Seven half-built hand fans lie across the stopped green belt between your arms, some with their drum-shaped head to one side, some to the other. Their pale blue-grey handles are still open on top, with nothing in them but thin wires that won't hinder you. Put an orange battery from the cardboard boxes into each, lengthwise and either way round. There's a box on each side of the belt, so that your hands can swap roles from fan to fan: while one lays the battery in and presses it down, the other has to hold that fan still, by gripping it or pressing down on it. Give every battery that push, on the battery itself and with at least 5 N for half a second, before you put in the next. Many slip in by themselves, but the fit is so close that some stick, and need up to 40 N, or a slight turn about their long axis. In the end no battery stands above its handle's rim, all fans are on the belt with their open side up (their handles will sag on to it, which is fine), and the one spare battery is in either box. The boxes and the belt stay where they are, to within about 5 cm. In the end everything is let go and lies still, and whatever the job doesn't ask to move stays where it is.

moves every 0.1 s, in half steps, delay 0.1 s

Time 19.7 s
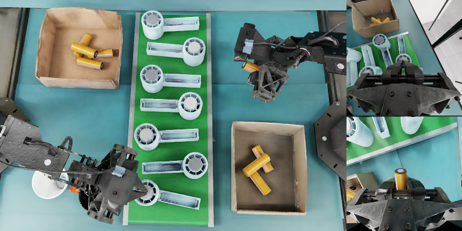C574 R547688324470595508530502595005 L481675254564573477468499405000

R499538512501498502495 L493516502
R498532506501496502495 L493518502
R496524501501494502495 L493516502
R497512503 L493518502
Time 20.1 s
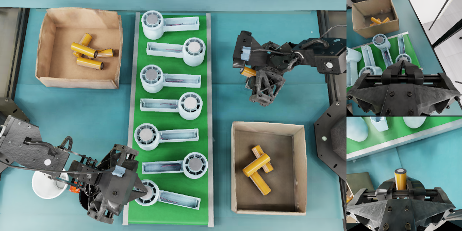C574 R547694324469595506527502596005 L481675254564573477468499405000

R498504506 L493516502
R498500506 L493516502
R500498506 L493518502
R498498508 L493516502
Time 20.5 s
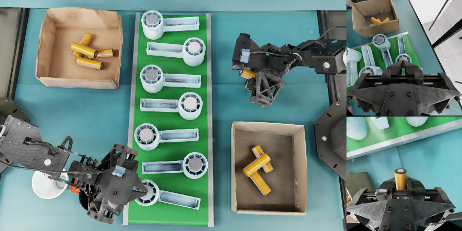C574 R547695324469595506526502596005 L481675254564573477468499405000

R500498506 L493518502
R500498506 L493518502
R500498506 L491518502
R498496508 L493516502
R497496510 L493518502
R500496508 L493518502
R498496508 L493516502
R498496508 L493516502
R498496508 L491518502
R500496508 L493518502
R498496508 L493516502
R500496508 L493516502
R498496508 L493516502
R498496508 L491518502
R498496508 L491518502
R498496508 L493518502
R498496508 L493516502
R498496508 L493516502
R498496508 L493518502
R498496506 L493518502
R497496503 L491518502
R497498503 L491518502
R497496503 L493516502
R498498501 L493516502
R498498501502500501523 L493516502
